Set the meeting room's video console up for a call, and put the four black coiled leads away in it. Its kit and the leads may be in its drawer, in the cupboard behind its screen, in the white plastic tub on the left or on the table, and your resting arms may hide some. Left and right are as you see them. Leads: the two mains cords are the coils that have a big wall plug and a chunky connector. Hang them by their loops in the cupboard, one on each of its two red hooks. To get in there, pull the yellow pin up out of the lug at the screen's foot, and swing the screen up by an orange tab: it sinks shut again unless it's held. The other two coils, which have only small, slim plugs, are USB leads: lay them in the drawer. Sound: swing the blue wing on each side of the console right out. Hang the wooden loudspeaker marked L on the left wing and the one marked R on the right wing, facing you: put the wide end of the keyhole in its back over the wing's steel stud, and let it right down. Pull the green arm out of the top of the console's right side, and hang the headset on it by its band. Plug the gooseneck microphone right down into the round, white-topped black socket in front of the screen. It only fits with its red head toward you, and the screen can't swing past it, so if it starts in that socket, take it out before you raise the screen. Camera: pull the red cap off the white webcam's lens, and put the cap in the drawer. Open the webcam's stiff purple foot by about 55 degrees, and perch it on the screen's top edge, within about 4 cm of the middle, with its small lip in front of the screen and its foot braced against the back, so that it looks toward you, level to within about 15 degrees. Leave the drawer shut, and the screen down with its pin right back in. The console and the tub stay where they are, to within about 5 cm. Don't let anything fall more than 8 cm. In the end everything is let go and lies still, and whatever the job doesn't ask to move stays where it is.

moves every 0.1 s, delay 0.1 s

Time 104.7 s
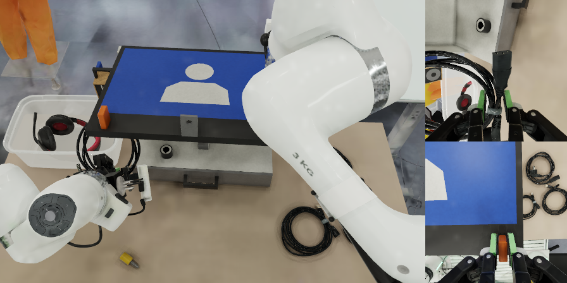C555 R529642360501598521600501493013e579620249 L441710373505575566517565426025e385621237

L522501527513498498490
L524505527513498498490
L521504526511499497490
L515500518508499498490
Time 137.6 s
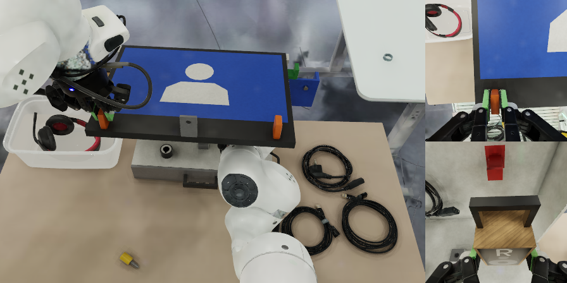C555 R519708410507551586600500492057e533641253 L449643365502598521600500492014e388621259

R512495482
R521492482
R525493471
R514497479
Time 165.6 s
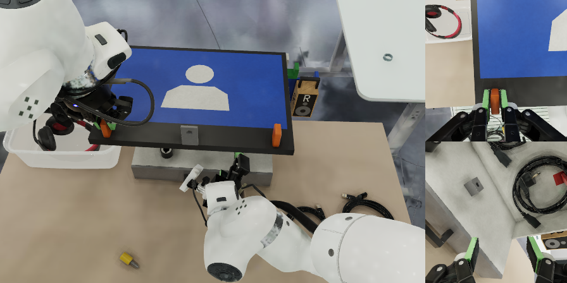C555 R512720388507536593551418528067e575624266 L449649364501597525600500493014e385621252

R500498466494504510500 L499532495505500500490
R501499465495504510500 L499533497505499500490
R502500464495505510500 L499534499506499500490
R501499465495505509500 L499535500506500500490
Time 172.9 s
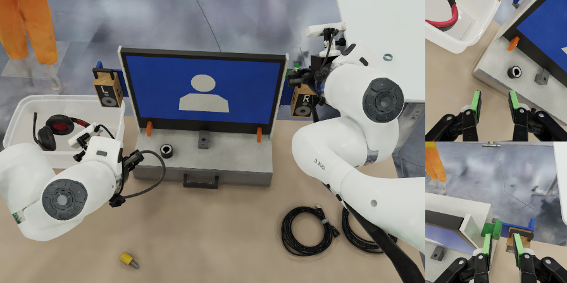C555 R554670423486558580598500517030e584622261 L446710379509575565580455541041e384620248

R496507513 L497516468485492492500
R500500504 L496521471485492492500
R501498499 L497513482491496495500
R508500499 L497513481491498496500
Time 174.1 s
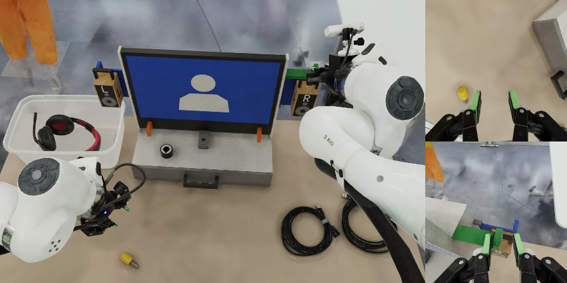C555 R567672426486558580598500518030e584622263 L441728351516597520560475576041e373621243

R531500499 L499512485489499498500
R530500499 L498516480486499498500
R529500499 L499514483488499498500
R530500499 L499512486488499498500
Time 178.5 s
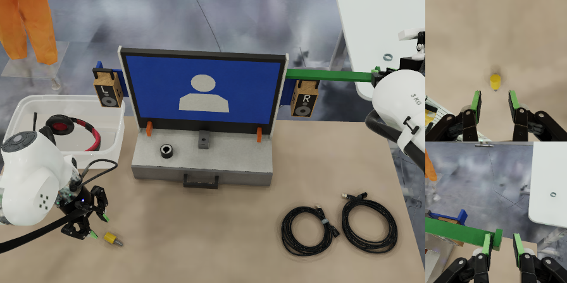C555 R603673423486558580598500517030e589622261 L426740350522597489545500589041e377621256

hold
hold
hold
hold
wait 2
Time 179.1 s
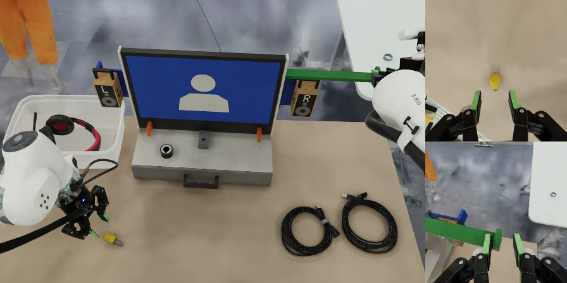C555 R603673423486558580598500517030e589622261 L426740350522597489545500589041e377621256

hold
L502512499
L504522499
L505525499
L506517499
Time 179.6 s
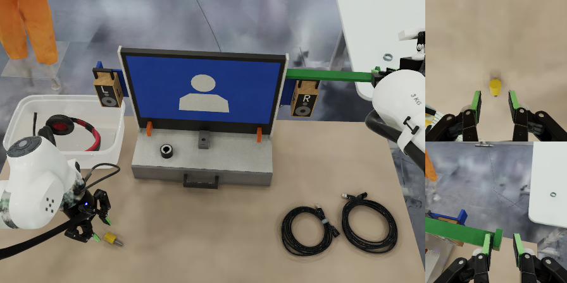C555 R603673423486558580598500517030e589622261 L427746350522597489545500589041e380621259

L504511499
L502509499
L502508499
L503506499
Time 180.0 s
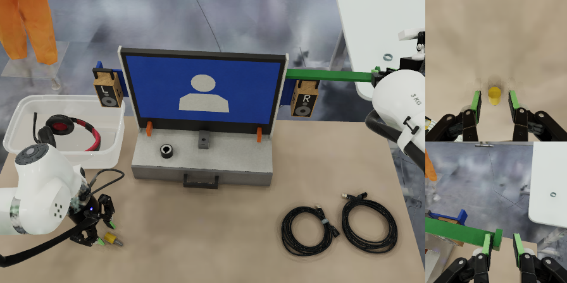C555 R603673423486558580598500517030e589622261 L428751349522597489545500589041e382621262

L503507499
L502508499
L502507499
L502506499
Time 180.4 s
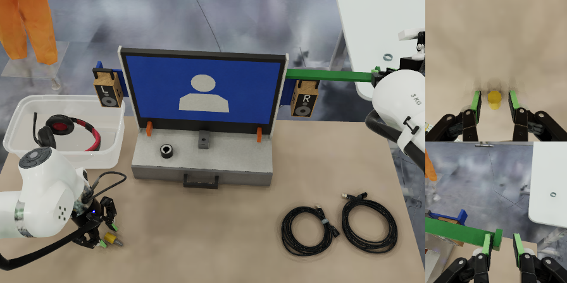C555 R603673423486558580598500517030e589622261 L429754349522597489545500589041e384622263

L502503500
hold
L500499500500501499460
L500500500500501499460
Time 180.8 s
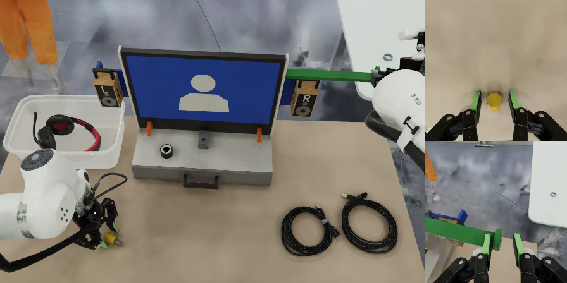C555 R603673423486558580598500517030e589622261 L429755349522597489545500589039e384622264

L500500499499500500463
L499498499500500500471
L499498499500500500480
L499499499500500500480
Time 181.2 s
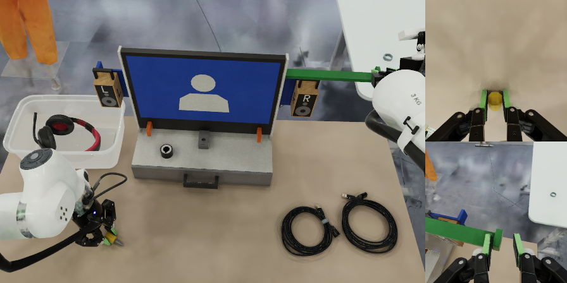C555 R603673423486558580598500517030e589622261 L430755349523597488545500589020e384622264

L499499499500500500480
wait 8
L504478500501501501490
L507455500502502501490
L524452499508506501490
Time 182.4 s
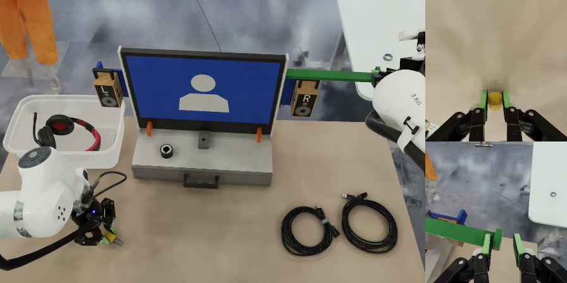C555 R603673423486558580598500517030e589622261 L430749349523597489546499589020e382621261

L535469498513509502490
L541488498513509503490
L535487499511508502490
L525485501509506501490
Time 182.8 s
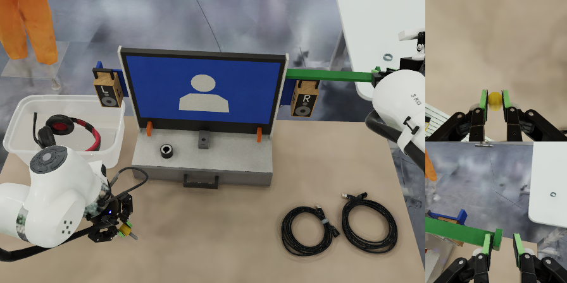C555 R603673423486558580598500517030e589622261 L444736348520598503557486581020e378621252

L527486500510506501490
L531487499511507502490
L529487500510507502490
L528486499510507502490
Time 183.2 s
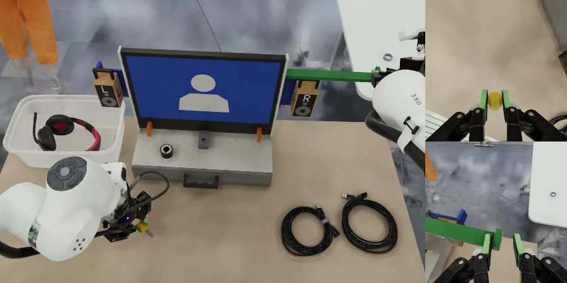C555 R603673423486558580598500517030e589622261 L455730347519597514565477573020e378621249

L529485501510507502490
L530487500510506502490
L529487500509506503490
L530487502510507504490
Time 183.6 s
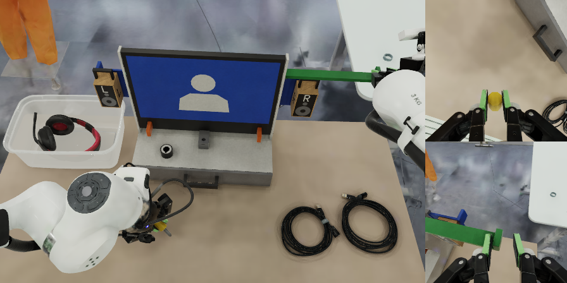C555 R603673423486558580598500517030e589622261 L467724346519595526573469561020e379620248

L530487501510506503490
L530487503510506504490
L529487506511508505490
L525489506509506504490
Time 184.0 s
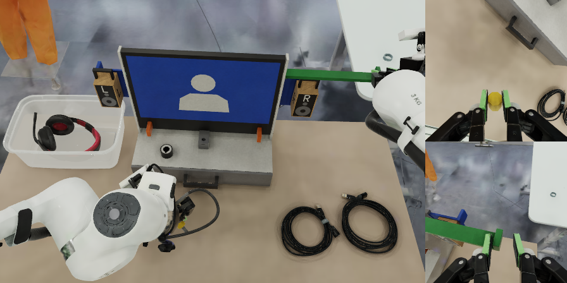C555 R603673423486558580598500517030e589622261 L480717346517590539581464546020e384620248

L519493516510506505490
L515494528513508507490
L514495537513507507490
L508500536510506507490
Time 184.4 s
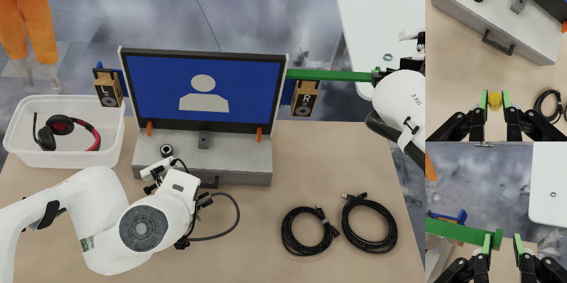C555 R603673423486558580598500517030e589622261 L487713352515585551588465532020e388621251

L503501533509505505490
L504500532509505505490
L505501533509506507490
L504500533508505507490
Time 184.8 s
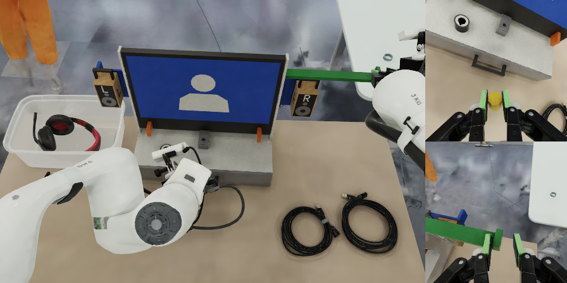C555 R603673423486558580598500517030e589622261 L489713366513578562593469520020e394622259

L504501534509504507490
L503501534509505508490
L504501533509504507490
L504501533508504507490
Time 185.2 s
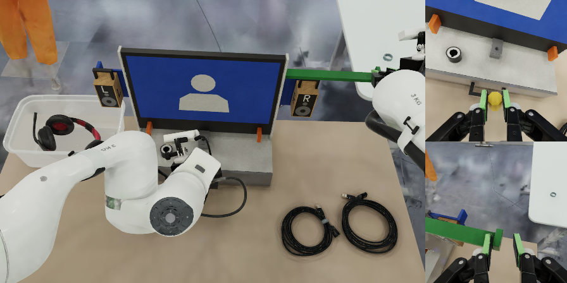C555 R603673423486558580598500517030e589622261 L490713382509569572597479508020e399624269

L504500534509505508490
L505500533508504507490
L504502534508504507490
L504501534509505507490
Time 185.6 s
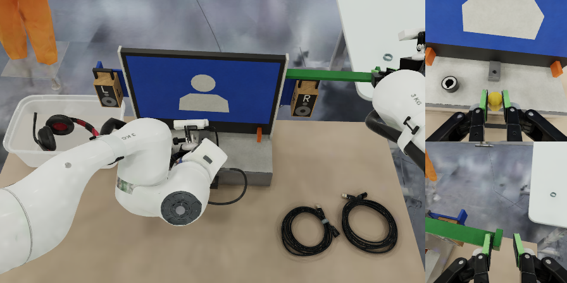C555 R603673423486558580598500517030e589622261 L491712396506560580599490500020e403628278

L504501532509504507490
L504502517504502503490
L504504512502501501490
L503505514
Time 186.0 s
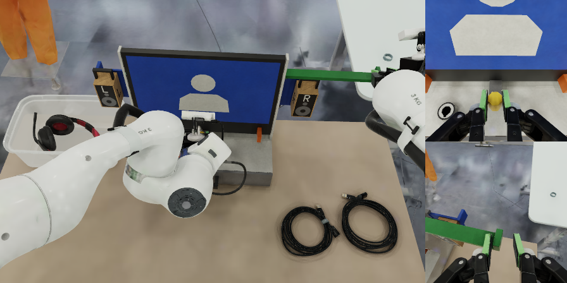C555 R603673423486558580598500517030e589622261 L492713406506553585600497495020e407632284

L502508518501501501490
L504508514
L503504509501501501490
L503503507
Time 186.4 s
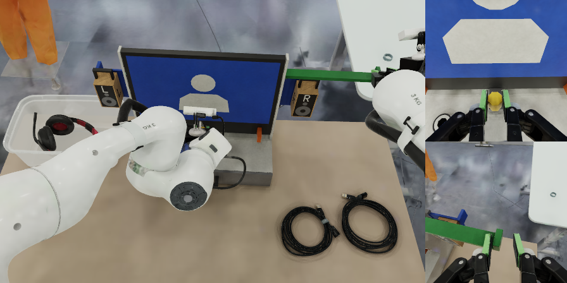C555 R603673423486558580598500517030e589622261 L492714412505551586600499494020e409634288

L503505508
L503505508500501500490
L502504507
L502504507500501501490
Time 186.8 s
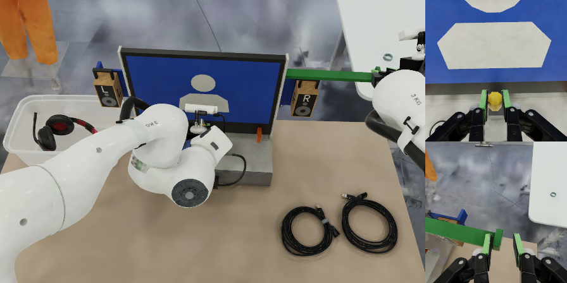C555 R603673423486558580598500517030e589622261 L493715415505550586600500494020e410636290

L502503504
L503503501
L502502499
L502502500
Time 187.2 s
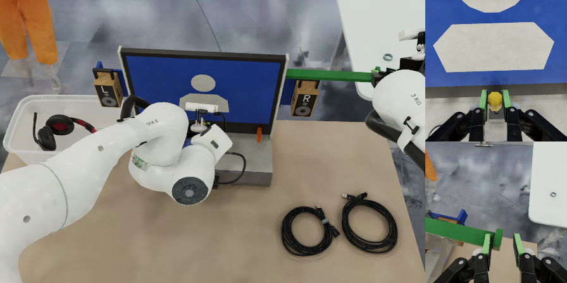C555 R603673423486558580598500517030e589622261 L493716416505550586600500493020e410637291

L501502500
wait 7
L500503500
L501506500
L501506500
